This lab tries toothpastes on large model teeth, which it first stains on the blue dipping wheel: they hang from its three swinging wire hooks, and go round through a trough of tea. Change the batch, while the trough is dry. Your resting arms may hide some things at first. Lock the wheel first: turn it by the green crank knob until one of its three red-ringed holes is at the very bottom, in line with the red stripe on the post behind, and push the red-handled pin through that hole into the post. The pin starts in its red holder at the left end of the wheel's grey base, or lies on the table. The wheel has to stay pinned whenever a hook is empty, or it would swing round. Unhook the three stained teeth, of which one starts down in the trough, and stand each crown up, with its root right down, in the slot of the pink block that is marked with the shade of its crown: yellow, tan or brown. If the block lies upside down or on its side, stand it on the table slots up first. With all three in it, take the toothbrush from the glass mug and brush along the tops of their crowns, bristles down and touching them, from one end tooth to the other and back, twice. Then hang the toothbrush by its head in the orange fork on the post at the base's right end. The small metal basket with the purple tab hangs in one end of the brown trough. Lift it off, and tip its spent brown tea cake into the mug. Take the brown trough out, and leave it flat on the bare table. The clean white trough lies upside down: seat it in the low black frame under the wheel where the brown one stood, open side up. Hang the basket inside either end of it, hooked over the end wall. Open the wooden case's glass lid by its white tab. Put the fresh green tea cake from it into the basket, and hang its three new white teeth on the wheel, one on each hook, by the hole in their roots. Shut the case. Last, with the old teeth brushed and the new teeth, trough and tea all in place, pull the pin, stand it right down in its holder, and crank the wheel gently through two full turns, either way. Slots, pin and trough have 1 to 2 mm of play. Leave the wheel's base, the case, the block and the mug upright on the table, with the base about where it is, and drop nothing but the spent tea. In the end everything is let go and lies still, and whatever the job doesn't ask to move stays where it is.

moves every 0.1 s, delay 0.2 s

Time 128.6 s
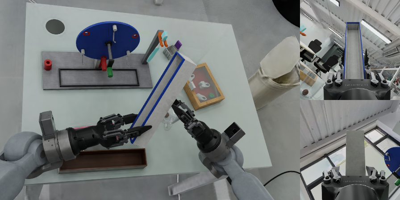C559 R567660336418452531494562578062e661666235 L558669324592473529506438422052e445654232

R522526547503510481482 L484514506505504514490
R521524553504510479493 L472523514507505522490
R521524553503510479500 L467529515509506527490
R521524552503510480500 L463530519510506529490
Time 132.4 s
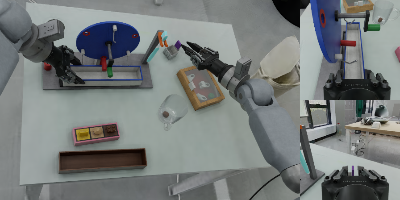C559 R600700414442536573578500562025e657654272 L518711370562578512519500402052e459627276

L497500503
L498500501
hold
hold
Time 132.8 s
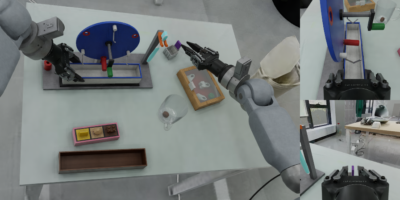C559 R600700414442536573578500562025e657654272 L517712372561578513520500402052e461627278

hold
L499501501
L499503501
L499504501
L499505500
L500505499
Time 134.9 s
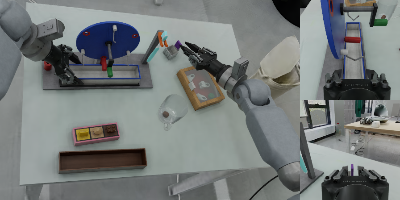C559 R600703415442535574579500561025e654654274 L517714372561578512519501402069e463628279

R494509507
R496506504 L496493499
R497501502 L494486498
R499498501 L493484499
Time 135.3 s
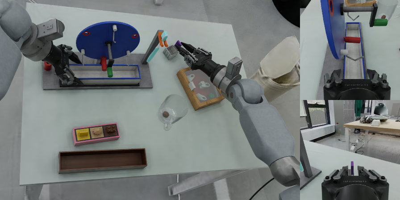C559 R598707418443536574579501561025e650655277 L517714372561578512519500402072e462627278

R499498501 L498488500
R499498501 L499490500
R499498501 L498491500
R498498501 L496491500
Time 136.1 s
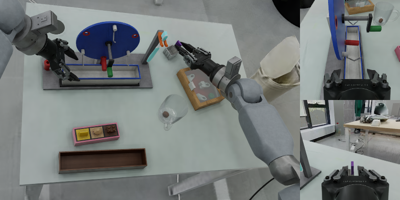C559 R598707418442535574579501561025e649654277 L514706372561578512519501402072e457624277

R500500500500501500475 L499496500
R500500500500501500475 L500498500e498495501
R499500499500500500485
R500501499500500500494
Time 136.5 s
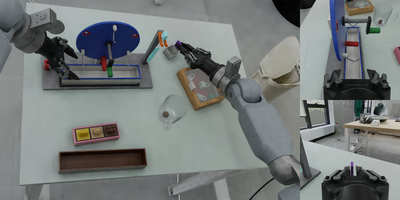C559 R598707419443535574579500561011e649654277 L514705371561578512519500402072e457624276

R500501499500500500494
R500501499500500500494
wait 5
R501488499
R500476499
R495471486501503500494
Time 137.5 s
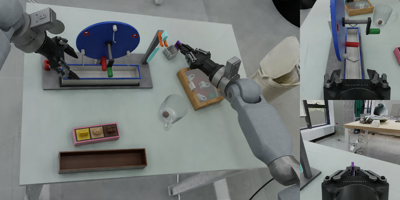C559 R597707418443536574579500561007e650655276 L514705371561578512519500402072e456623277

R489473471501505500494
R479480452501505501494
R477478446501507501494
R475478443501507501494
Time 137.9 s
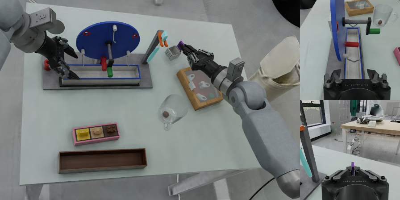C559 R596699410448536578583500555007e657657267 L514705371561578512519500402072e456623277

R473476443502507501494
R465481452501510501494e486522460
R455486459501513501494e467529469
R443492480501514503494
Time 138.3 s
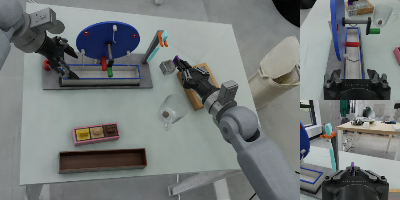C559 R588693387462537585591498541007e657665248 L514705371561578512519500402072e456623277

R439501497500514503494
R450503507500511502494
R462503507500508501494
R483502506500504500494
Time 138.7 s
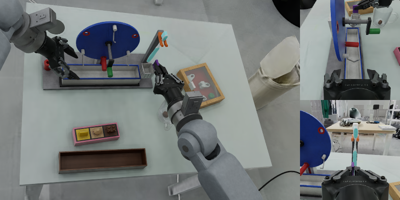C559 R569692382478535591597500524007e642674243 L514705371561578512519500402072e456623277

R491500502e498498508
R501499502e506497506
R501498502
R500498502
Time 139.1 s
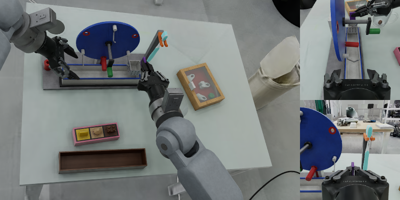C559 R562693383482535592598500519007e632677246 L514705371561578512519500402072e456623277

R500498502
R500498502
hold
hold
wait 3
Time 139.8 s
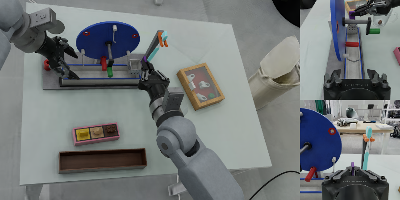C559 R562693383482535592598500519007e633676247 L514705371561578512519500402072e456623277

R500503499499501499494
R500506498499502498494
R499506498
R498506498e508496508
R500507499e511495509
R500505500
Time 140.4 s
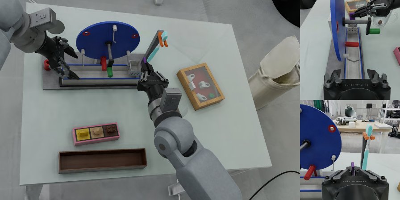C559 R562694383484536592599499517007e632676247 L514705371561578512519500402072e456623277

R500505500
R500506500
R500506500e506497506
R500506500e506496507
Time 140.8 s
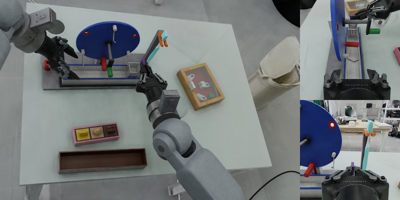C559 R562696383484536592598499517007e635675249 L514705371561578512519500402072e456623277

R500506501
R500505500
R500506499
R499506500
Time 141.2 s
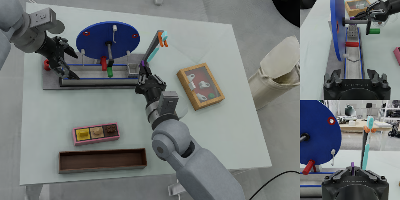C559 R563699383484536592599499517007e636674251 L514705371561578512519500402072e456623277

R499506500
R500507499
R499507499e504498504
R499507499e504497505
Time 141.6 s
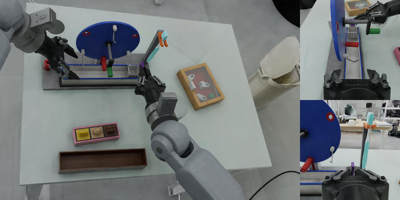C559 R563701383485536592599499517007e636674251 L514705371561578512519500402072e456623277

R499505499
R500503500
R500504500
R500503500
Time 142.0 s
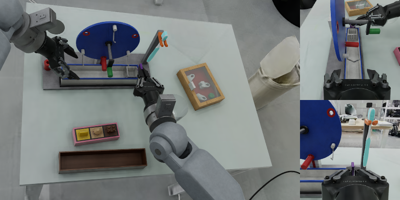C559 R562703383484536592598499517007e637674252 L514705371561578512519500402072e456623277

R500502499
R500502499
R500502499
R500502499
R500502499
R500502499
R500502499
R500502499
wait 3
R500501500499500500518
R500501500499500500518
R500500500500500500515
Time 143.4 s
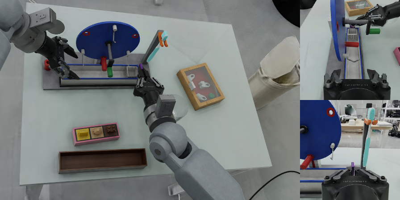C559 R562703383484536592598499517008e637674252 L514705371561578512519500402072e456623277

R500497501501500500505
R500497501
R499497501
R499497501
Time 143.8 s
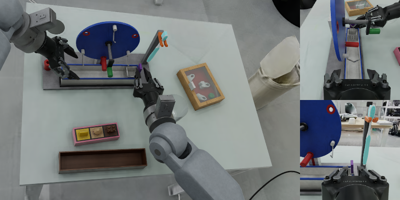C559 R563705382484537592598498518023e638674251 L514705371561578512519500402072e456623277

R500497501
R500496502
R500485497
R501473491
R506463491498495495517
R511460494494490489517
R519464502493486484512
R520472504492483481500
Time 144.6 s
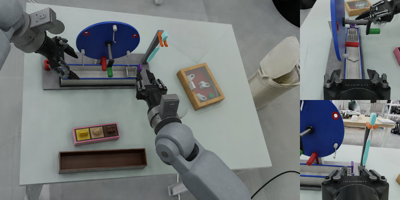C559 R565697378482545587596490525038e646668255 L514705371561578512519500402072e456623277

R524486504491483478500e568410574
R525491505493482475500
R527496505493481475500
R526500504491481475500e511381556
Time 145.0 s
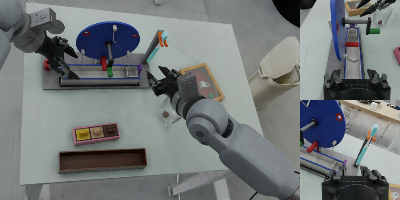C559 R571692378477562575584474548040e662647273 L514705371561578512519500402072e456623277

R529499506491482475500e492383548
R529498507491481474500e475391540
R530498508491481474500
R528498508491482475500
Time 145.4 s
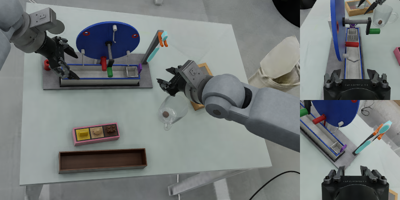C559 R580695377483582555551459576040e664601295 L514705371561578512519500402072e456623277

R526501505490482476500e450441519
R525501506491482476500
R524501506491482476500
R522503504490482477500e436470512
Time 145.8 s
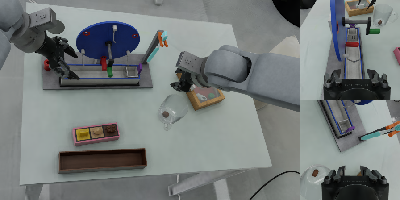C559 R588697377498592540518461590040e648576304 L514705371561578512519500402072e456623277

R521502505490482477500e434477509
R524501506490481476500
R522502504490482477500
R521504503490483478500
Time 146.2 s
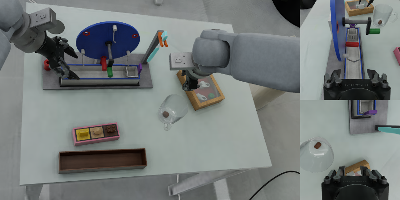C559 R598700378524594526478479595040e622567309 L514705371561578512519500402072e456623277

R515504502492486483500
R511503502494490488500e488515504
R505501501497495494500e502510503
R498502499
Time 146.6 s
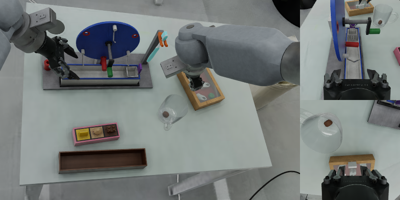C559 R605701379543588522456499590040e608569310 L514705371561578512519500402072e456623277

R498499500
hold
R498499500
R498499500
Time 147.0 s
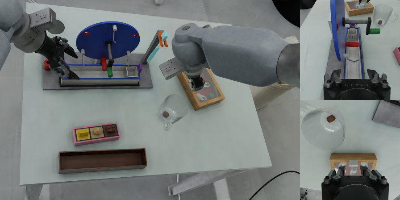C559 R604702378543588521456500590040e609572311 L514705371561578512519500402072e456623277

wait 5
R501506502
R503510503
R504512503
R504508502e513513503
R504507502e516513503
R501509500
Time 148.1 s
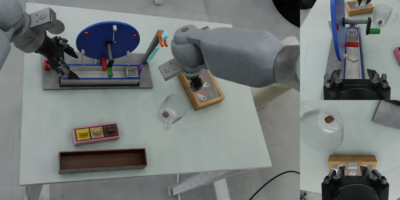C559 R605704379543588522455500589040e609574311 L514705371561578512519500402072e456623277

R502508500
R503507501
R503506502e509510502
R502504501e508509501
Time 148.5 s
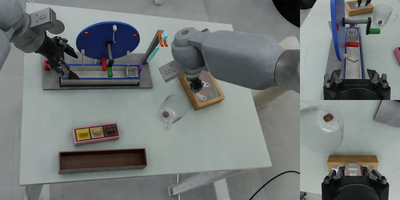C559 R606707380543588521456500590040e613578312 L514705371561578512519500402072e456623277

R500503499
R500501500500501500495
R500501500500501500495
R500501500500500500490
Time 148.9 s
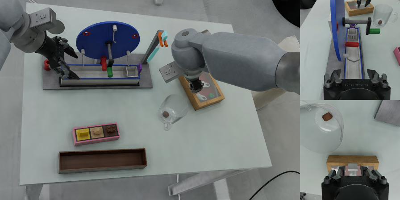C559 R607708380543588522455500590040e615580313 L514705371561578512519500402072e456623277

R500501500500500500490
R500501500500500500490
R500501500500500500490
R500501499500500500490
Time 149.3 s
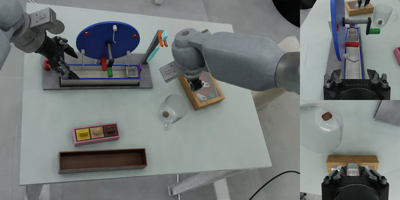C559 R607708380543588521456500590027e615580313 L514705371561578512519500402072e456623277

R500501500500500500490
R500501500500500500495
R500501500500500500495
R500501500500500500495
